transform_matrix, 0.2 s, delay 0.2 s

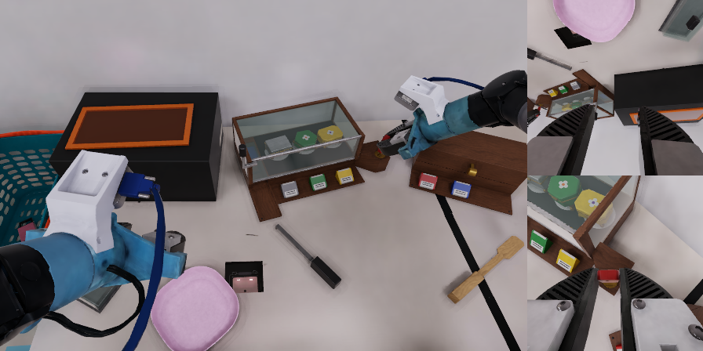R 482 -278 234, 43 44 -79, 73 -68 1, 22. L 209 150 366, 62 -17 -77, 26 97 0, 48. Camera -15 15 752, 63 -4 -77, -6 -100 0
right matrix: 0.531 0.732 0.427 0.482 0.583 -0.681 0.442 -0.278 0.614 0.015 -0.789 0.234; gripper: 0.022
left matrix: -0.741 0.262 0.618 0.209 0.199 0.965 -0.170 0.150 -0.641 -0.003 -0.768 0.366; gripper: 0.048

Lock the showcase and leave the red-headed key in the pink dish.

right matrix: 0.552 0.721 0.419 0.478 0.570 -0.693 0.441 -0.275 0.608 -0.004 -0.794 0.273; gripper: 0.000
left matrix: -0.742 0.262 0.617 0.209 0.199 0.965 -0.170 0.150 -0.640 -0.003 -0.768 0.365
